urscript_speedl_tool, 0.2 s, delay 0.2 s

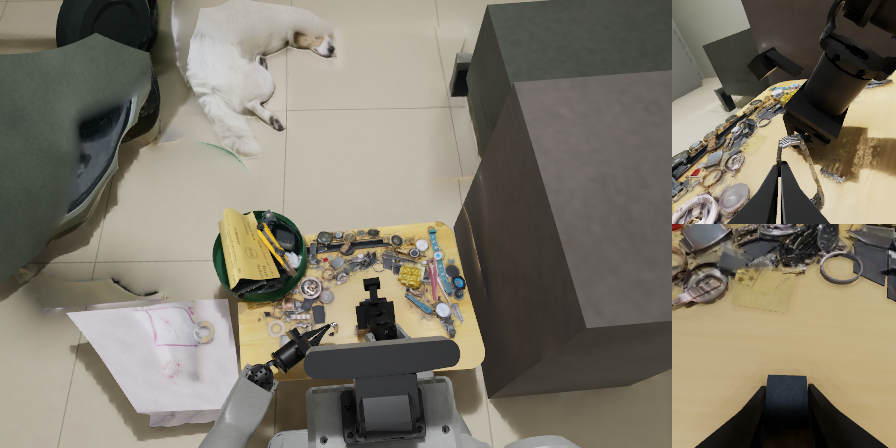R 77 1490 500, -10 76 64, 99 0 15, 28. L -46 1405 406, 78 7 62, 57 31 -76, 2. Camera 1504, -1 89 45, 100 1 0

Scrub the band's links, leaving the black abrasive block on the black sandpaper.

speedl(in_tool([0.042, -0.019, -0.062, 0.63, 0.11, -0.13]), a=5) # right
rq_move(255) # right
speedl(in_tool([0.000, 0.000, 0.000, 0.00, 0.00, 0.00]), a=5) # left
rq_move(255) # left
